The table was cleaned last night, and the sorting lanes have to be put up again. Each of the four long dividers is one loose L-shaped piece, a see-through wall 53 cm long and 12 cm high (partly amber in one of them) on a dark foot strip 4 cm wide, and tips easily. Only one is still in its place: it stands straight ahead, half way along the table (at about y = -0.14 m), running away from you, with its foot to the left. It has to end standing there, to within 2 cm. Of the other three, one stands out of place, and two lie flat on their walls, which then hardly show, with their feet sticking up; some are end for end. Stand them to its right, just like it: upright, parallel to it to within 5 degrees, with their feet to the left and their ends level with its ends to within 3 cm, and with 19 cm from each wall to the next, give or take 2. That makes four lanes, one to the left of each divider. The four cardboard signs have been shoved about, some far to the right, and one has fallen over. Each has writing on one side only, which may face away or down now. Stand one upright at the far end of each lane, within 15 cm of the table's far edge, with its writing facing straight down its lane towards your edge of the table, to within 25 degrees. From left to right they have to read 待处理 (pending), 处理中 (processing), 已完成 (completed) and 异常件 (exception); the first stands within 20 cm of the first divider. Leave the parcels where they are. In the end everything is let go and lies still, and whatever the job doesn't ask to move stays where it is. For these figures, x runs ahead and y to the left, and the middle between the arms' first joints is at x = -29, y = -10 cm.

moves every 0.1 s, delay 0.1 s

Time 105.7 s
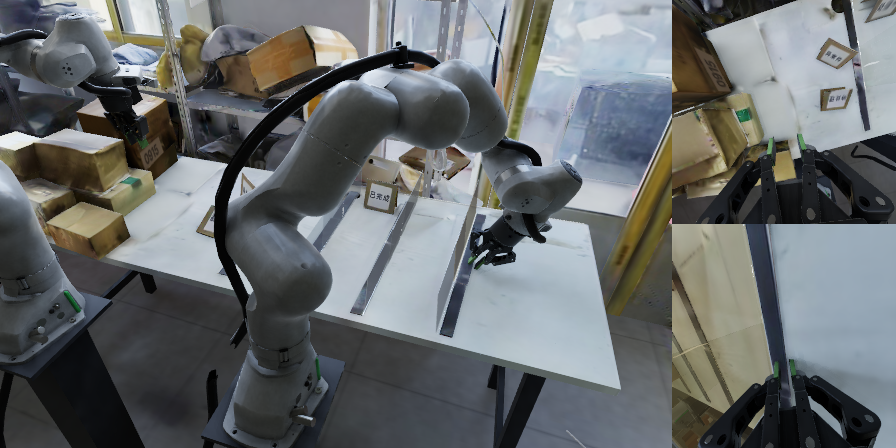C535 R594697476460590518582544464018e530568424 L361636537510598519588500453040e299541424

R500501497
R499501498
R499501498
R499501498
R499501498
R499501498
R499501498
R499501498
R499501498
R499501498
R499501498
R499501498
R507497494
R516493491
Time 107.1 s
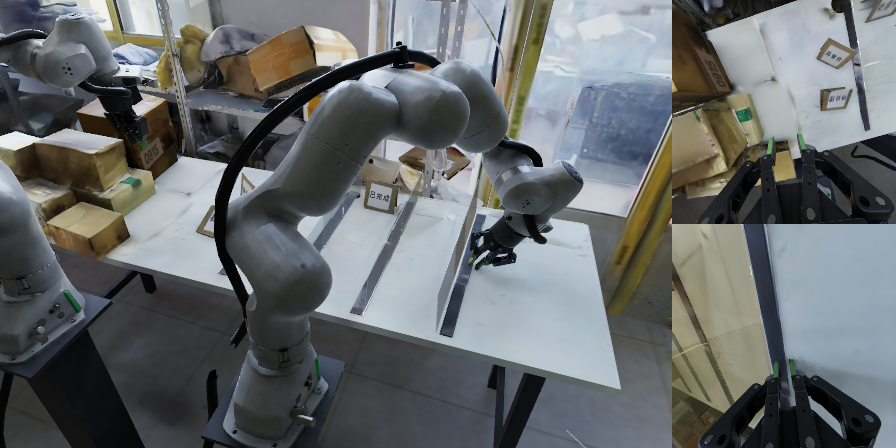C535 R594697475460590518582544463018e530568424 L361636537510598519588500453040e299541424

R522480490
R521467493
R518454493
R517448492
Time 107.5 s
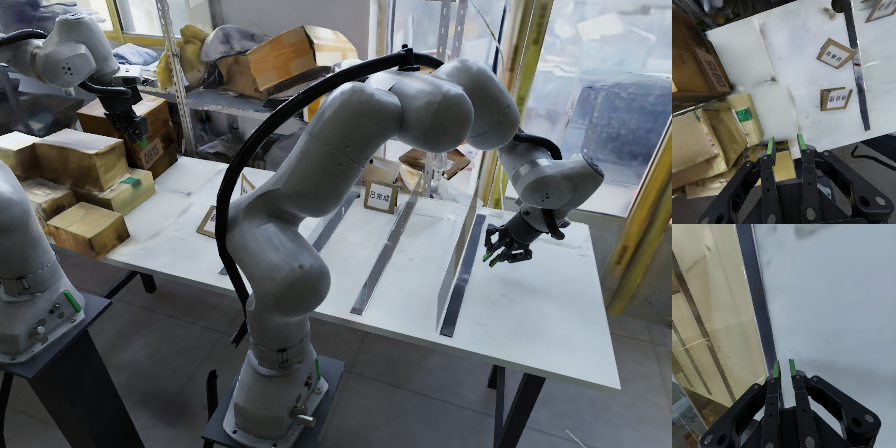C535 R602689471460590518582544463018e531567422 L361636537510598519588500453040e299541424

R512441494
R507437497
R489452506502501490532
R484476507502502488532
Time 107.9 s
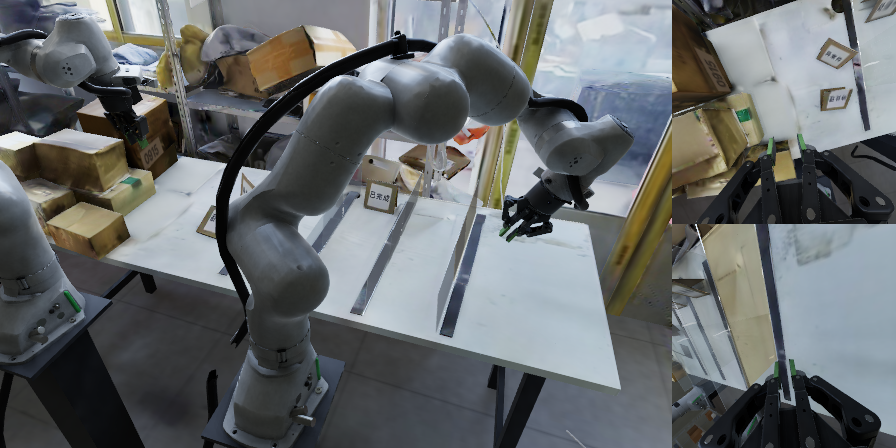C535 R607666470462590519583543463019e527560417 L361636537510598519588500453040e299541424

R467486511504503480530
R466495515505504476521
R471496511505503480511
R463507512505503480500
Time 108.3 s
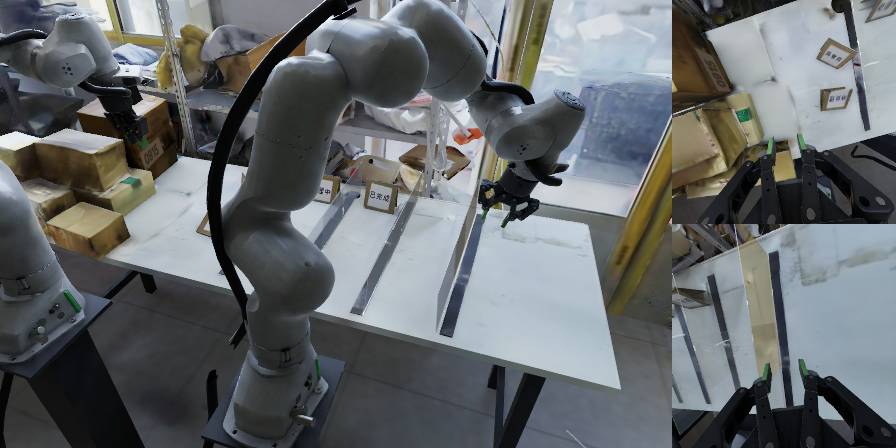C535 R596661475488596525590521462050e509545412 L361636537510598519588500453040e299541424

R486505508504503486500
R479503509504502487500
R480499508503502489500
R489500505503502491500
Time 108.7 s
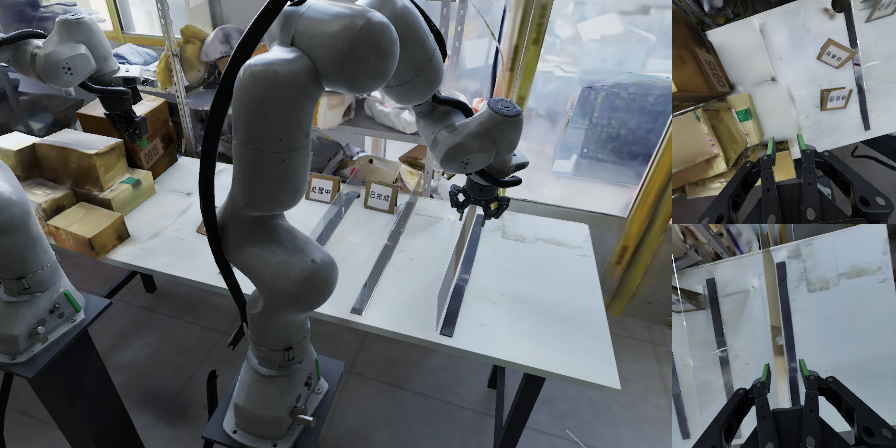C535 R587663479509595530592504460050e498540408 L361636537510598519588500453040e299541424

R492501503501501497500
R502496500
R503495500
hold
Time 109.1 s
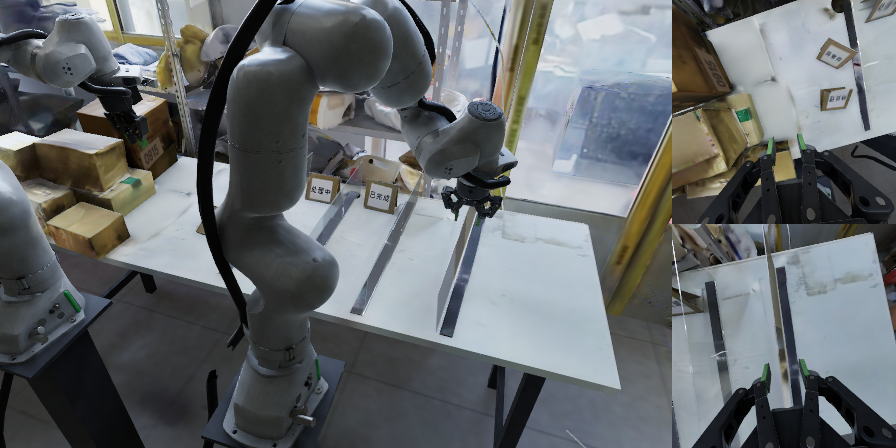C535 R585664479514594531591500459050e495539407 L361636537510598519588500453040e299541424

R499498501
R500498501
R500498501
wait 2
R500506501490500504500
R499514502480500509500
R502521503476500510500
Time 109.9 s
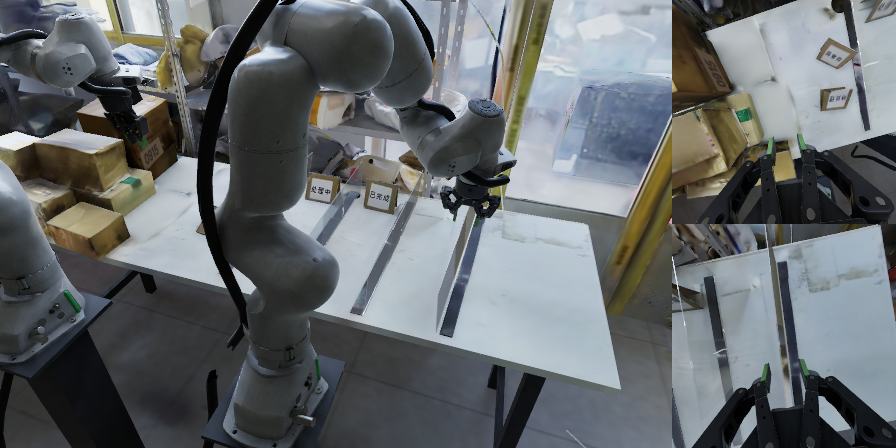C535 R584665480510597523591500460050e497540409 L361636537510598519588500453040e299541424

R504523505479500509500
R502522501489500505460
R502519501496500501460
R500510498501500500460
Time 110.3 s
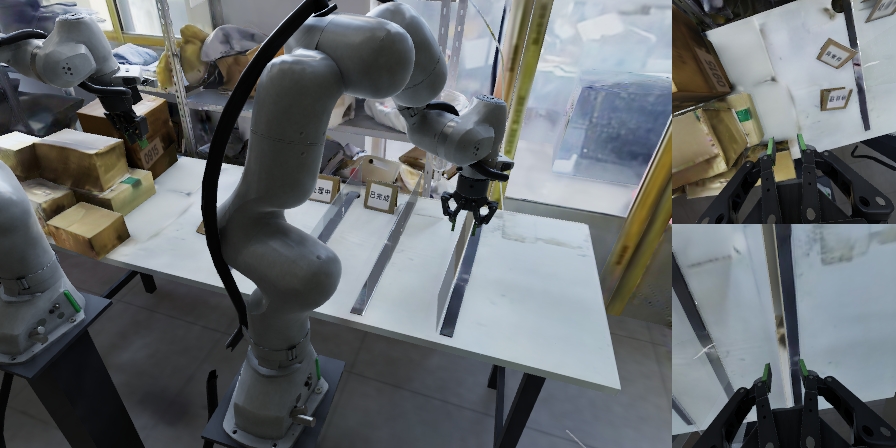C535 R585675481500600499592500460043e505546419 L361636537510598519588500453040e299541424

R500504499500500500463
R501499502501500500473
R500500500500500500482
R500500500500500500492
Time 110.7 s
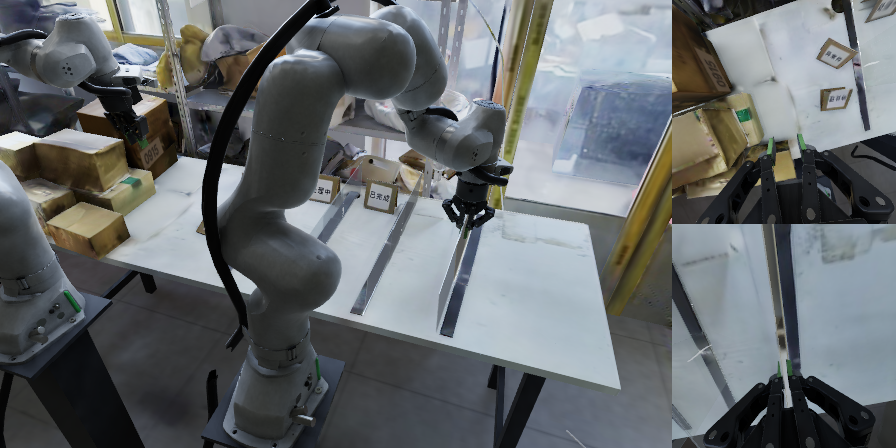C535 R585676481500600500591500460006e505546420 L361636537510598519588500453040e299541424

hold
R499487500
R499473500
R499450500
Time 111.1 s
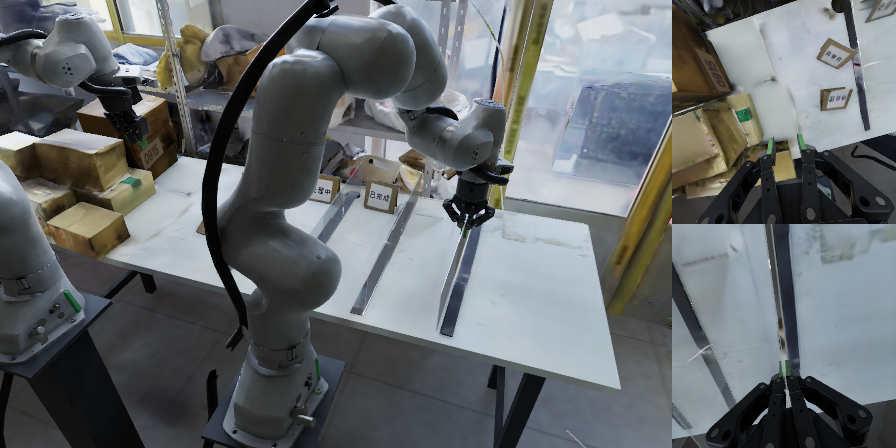C535 R585674481500600500592500460003e504546418 L361636537510598519588500453040e299541424

R499439499
R499437499
R500439500
R500454500
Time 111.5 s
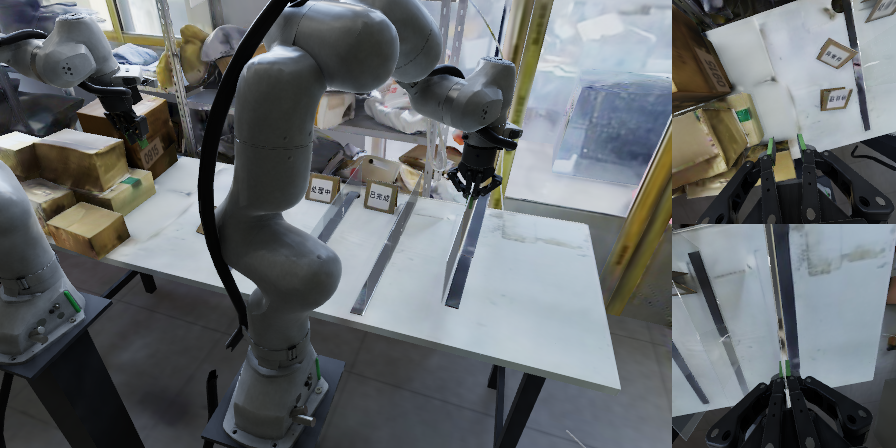C535 R585650481500600500592500460003e497540411 L361636537510598519588500453040e299541424

R500466500
R500486499
R500495500
hold
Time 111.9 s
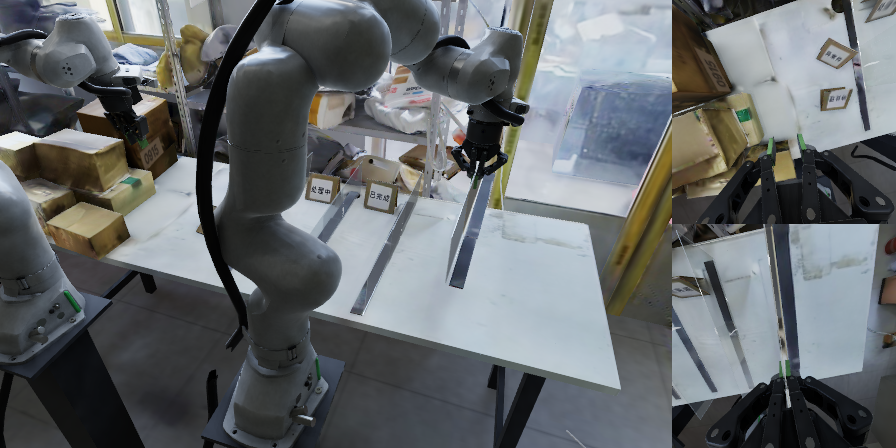C535 R585639481500600500592500460003e495539408 L361636537510598519588500453040e299541424

hold
R501498501
R501498500
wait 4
R500499500500512500497
R500499499500524500497
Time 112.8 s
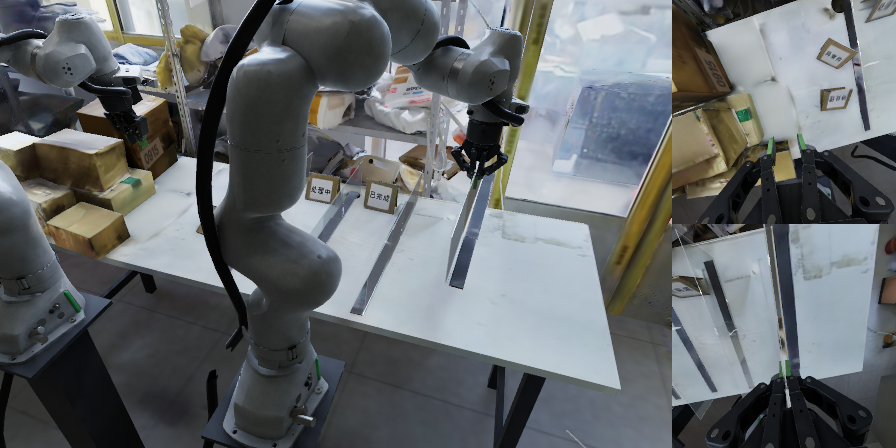C535 R585639480500600500590500456003e495539408 L361636537510598519588500453040e299541424

R500499499500528500497
R500499500500528500497
R501500499500529500497
R501500499500529500497
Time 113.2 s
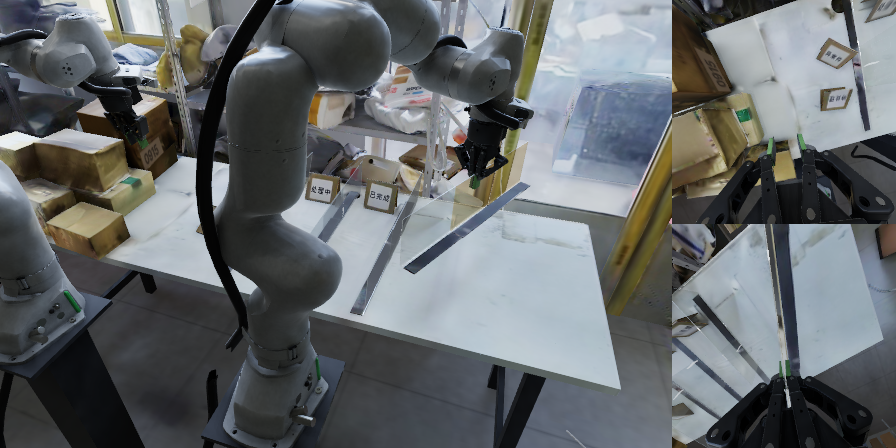C535 R585639480500600500565500424003e495539408 L361636537510598519588500453040e299541424

R501500499500528501497
R500500500500528501497
R501500501500529500497
R501500501500529500497
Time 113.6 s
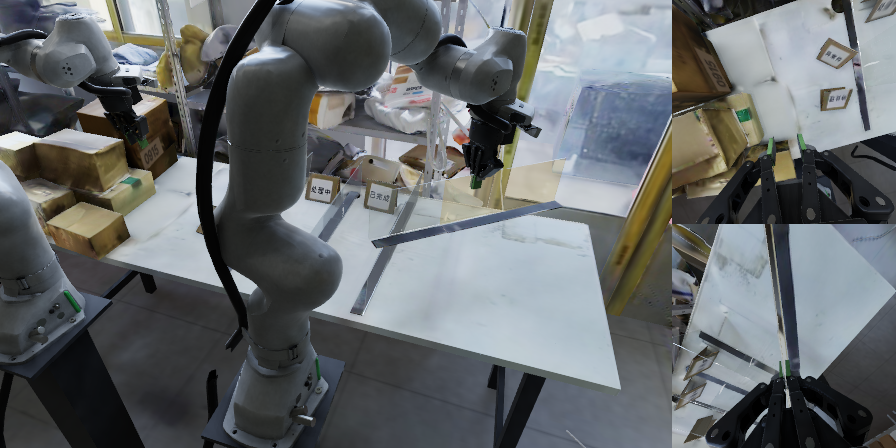C535 R586639479499600500528500404003e495539408 L361636537510598519588500453040e299541424

R501501500500528500497
R502501499500528500497
R501500500500528500497
R501500501500528500497
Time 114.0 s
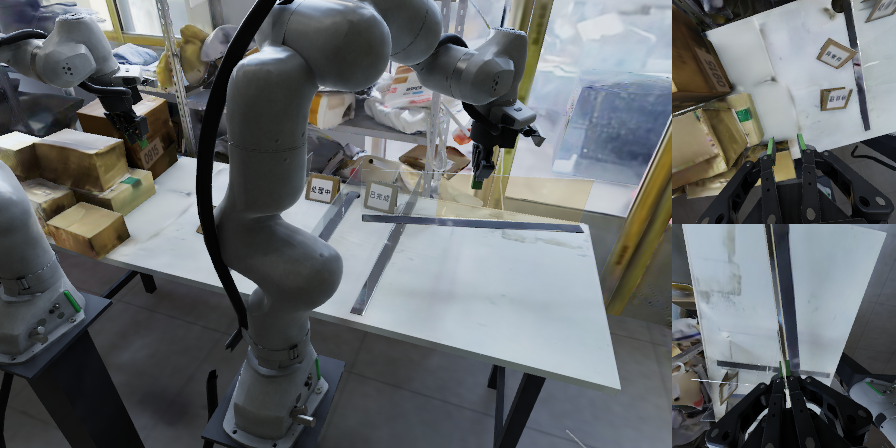C535 R586639478500600500485500401003e495539408 L361636537510598519588500453040e299541424

R501500501500529500497
R501501500500529500497
R501501500500528500497
R501500500500528500497
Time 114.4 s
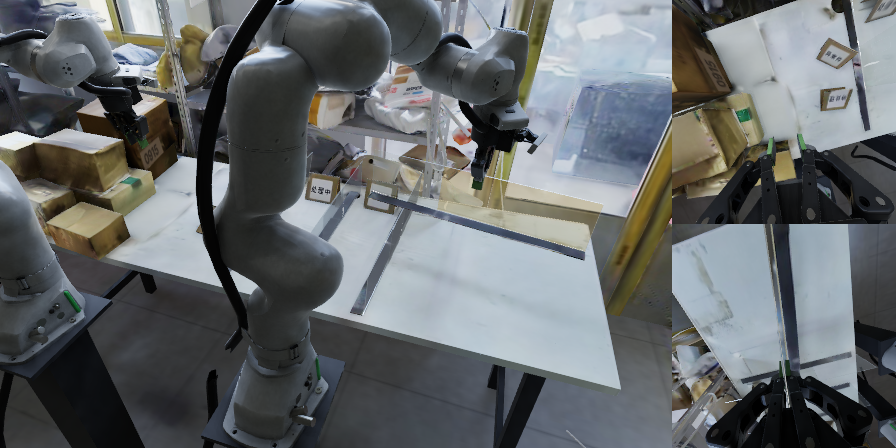C535 R586639478500600500445500416003e495539408 L361636537510598519588500453040e299541424

R501500500500529500497
R501500500500529500497
R501501501500528500497
R501501500500528500497
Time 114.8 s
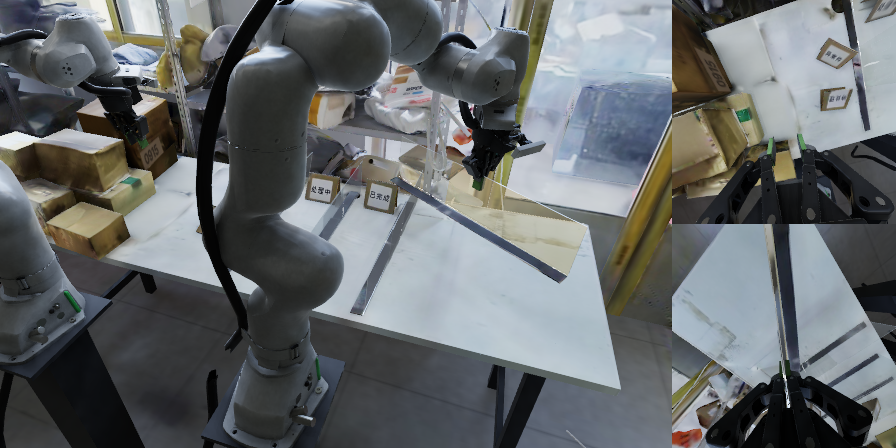C535 R587639478500600500415500447003e495539408 L361636537510598519588500453040e299541424

R501500500500529500497
R501500500500529500497
R501500500500528500497
R500500500500528500497
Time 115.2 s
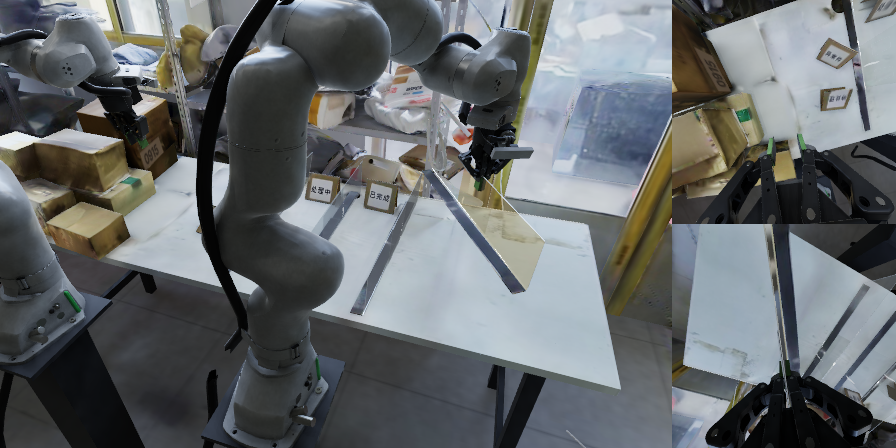C535 R587639477500600500401500487003e495539408 L361636537510598519588500453040e299541424

R501503500500529500497
R501505500500529500497
R501520501501521501497
R500533502501514500497
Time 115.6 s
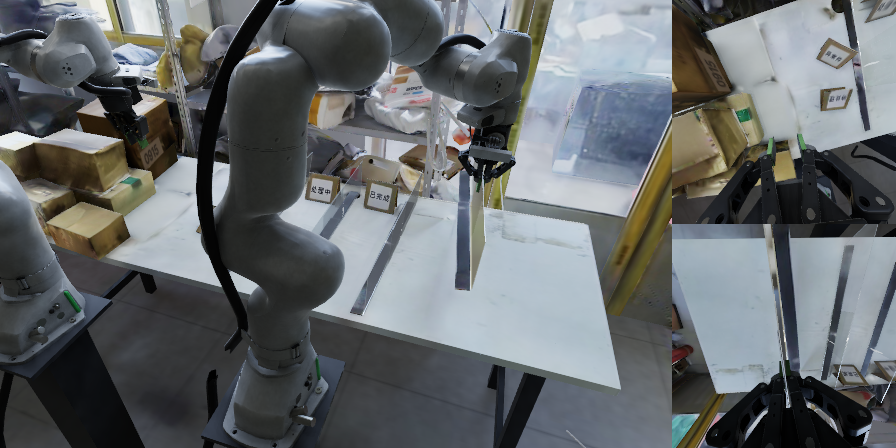C535 R587640477500600500404500528003e496539409 L361636537510598519588500453040e299541424

R500548501501507500497
R501552501
R500549501
R501546501
